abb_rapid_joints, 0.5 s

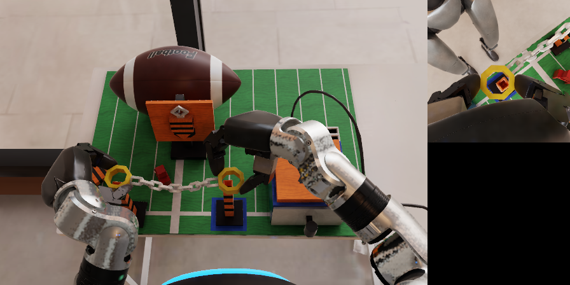R joints -47 -33 36 2 -15 15 41, 301 -8 156, -43 35 -83, 65 76 -1, 39, tips -14 60 129, -15 108 127, -48 44 59. L joints -23 16 -12 -23 92 74 -67, 312 172 158, 30 -52 -80, 84 54 -3, 39, tips 11 63 125, 12 111 132, 47 44 55. Camera 3 -6 757, 52 3 -85, -3 -100 -5
T_ROB_R: MoveAbsJ [-46.9,-33.1,36.2,1.6,-15.0,15.4,40.9], vmax, fine, tool0;
T_ROB_R: g_MoveTo 38.8;
T_ROB_R: Set_thumb [-13.7,60.2,129.4];
T_ROB_R: Set_index [-14.8,107.6,126.7];
T_ROB_R: Set_middle [-48.2,43.9,58.9];
T_ROB_L: MoveAbsJ [-23.0,15.9,-11.9,-22.9,92.2,74.2,-67.4], vmax, fine, tool0;
T_ROB_L: g_MoveTo 38.6;
T_ROB_L: Set_thumb [10.6,62.9,124.7];
T_ROB_L: Set_index [11.6,110.6,132.0];
T_ROB_L: Set_middle [47.4,44.3,54.9];

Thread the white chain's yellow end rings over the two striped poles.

T_ROB_R: MoveAbsJ [-48.0,-31.3,36.9,4.7,-15.0,13.4,40.2], vmax, fine, tool0;
T_ROB_R: g_MoveTo 0.0;
T_ROB_R: Set_index [-14.9,107.7,126.7];
T_ROB_L: MoveAbsJ [-21.1,15.9,-10.1,-23.8,90.2,72.4,-64.5], vmax, fine, tool0;
T_ROB_L: g_MoveTo 0.0;
T_ROB_L: Set_index [11.6,110.9,132.0];
